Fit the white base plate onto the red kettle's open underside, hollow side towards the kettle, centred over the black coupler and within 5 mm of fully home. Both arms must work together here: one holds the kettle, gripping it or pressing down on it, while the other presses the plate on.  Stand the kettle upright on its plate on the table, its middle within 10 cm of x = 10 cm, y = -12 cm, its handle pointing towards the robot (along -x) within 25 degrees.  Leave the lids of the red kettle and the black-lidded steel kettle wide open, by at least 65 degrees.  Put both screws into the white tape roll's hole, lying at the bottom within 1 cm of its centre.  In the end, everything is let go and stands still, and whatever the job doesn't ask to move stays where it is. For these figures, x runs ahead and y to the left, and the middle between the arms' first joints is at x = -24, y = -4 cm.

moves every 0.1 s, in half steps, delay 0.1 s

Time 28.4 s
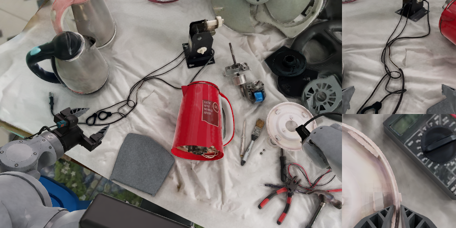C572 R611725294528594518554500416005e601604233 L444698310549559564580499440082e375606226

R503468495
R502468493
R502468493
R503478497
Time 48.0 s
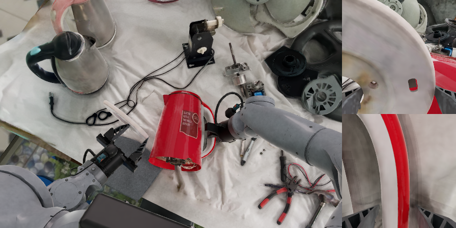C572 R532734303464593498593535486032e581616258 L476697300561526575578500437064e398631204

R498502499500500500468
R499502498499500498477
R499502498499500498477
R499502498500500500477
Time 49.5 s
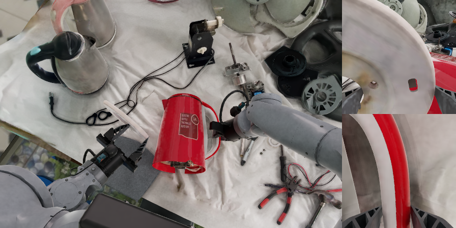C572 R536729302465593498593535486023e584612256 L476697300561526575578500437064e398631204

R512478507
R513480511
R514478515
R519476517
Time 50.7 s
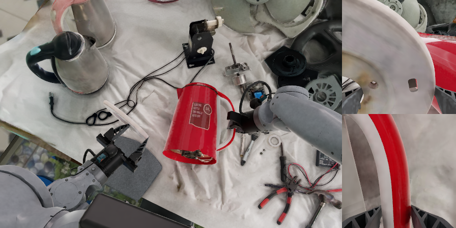C572 R547720307463593506589538475024e591606251 L476697300561526575578500437064e398631204

R505486509509534510490
R505486509509534510490
R505486509508534512490
R505486511510534512490
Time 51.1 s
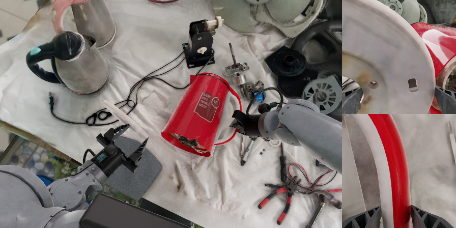C572 R548719308460590520578544457024e596606243 L476697300561526575578500437064e398631204

R503484512509534510490
R503484510509534510490
R503484512509534510490
R503486512510534512490
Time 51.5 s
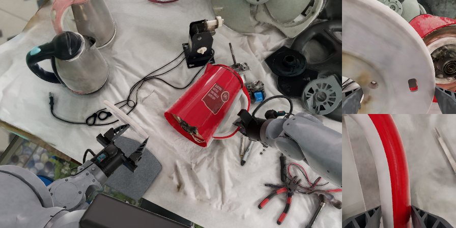C572 R550718310462586535563551441024e599607237 L476697300561526575578500437064e398631204

R499488511507518509490
R497490505503504503490
R496490507
R497490511
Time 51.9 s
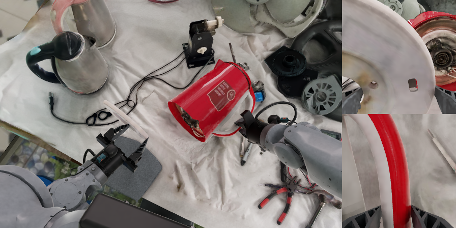C572 R551717310464584541554555436024e600608234 L476697300561526575578500437064e398631204

R497490511
R497490511
R497490511
R497490511
R496490509
R496490509
R498492507
R497494505
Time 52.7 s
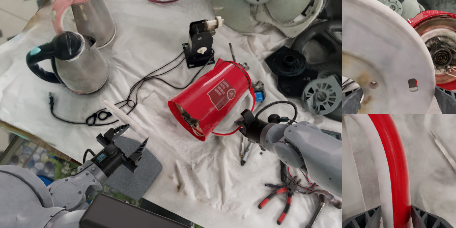C572 R551717310464583542554555436024e600608234 L476697300561526575578500437064e398631204

R497494505
R497494505
R499496504
R499496504
R499494504
R497494505
R497494505
R497496505
R497496505
R497494505 L508502500e501506504
R497494503 L530504502499500496490e502516516
R497494503 L559506502498502492490e503530532
R499496504 L582508502497504490490e504542551
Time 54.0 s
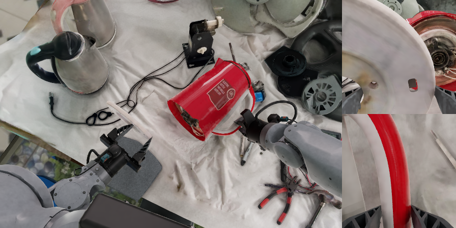C572 R550716310463583542554555437024e600608234 L480698300561526575578498437064e399633206

R502496506 L595510497498506492490e503546563
R501496504 L601512491499510496490e504546574
R499496504 L597516484500512500490e505544579
R499496504 L585518479501514504490e505536579
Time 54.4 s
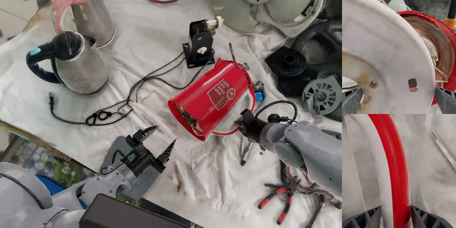C572 R551717311464583542554555437024e600608234 L498700299565524572575494434064e399642218

R499494504 L568520477504514505490e506528575
R497494503 L549518480504510507490e505520565
R497496503 L531516483505508509490e504512551
R499496504 L516510491504506505490e501506533
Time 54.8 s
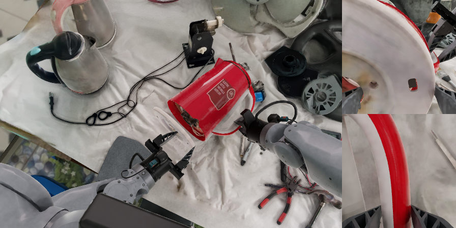C572 R551716311464583542554555437024e600608234 L511704295569526568571498429064e401647231

R499496504 L505506496e500502515
R499496504
R499496504
R499496504 L497502503
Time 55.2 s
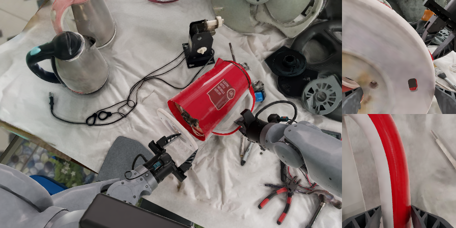C572 R551716311464583542554556437024e600608234 L513705294570526567569500428064e401648234

R499496504 L497502503
R499496504
R499496502
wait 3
L505500505
L511500509
L510500508
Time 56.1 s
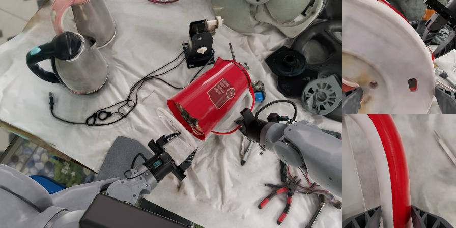C572 R550716311463583542554556437024e600608234 L512705295570526567569500428064e401648235

L512498507
L512500507
L513498509
L512500507
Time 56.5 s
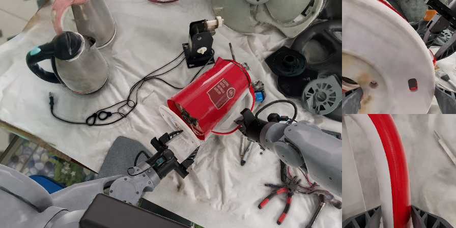C572 R550716311463583542554556437024e600608234 L514705297570526567569500428064e403649236

L512498507
L510498508
L510498506
L508500506
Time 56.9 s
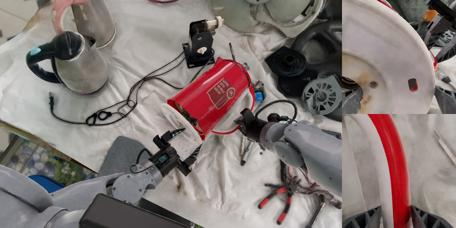C572 R550716311463583542554556437024e600608234 L516705298570526567569500428064e404650236

L510500506
L510500506
L510498508
L507498504
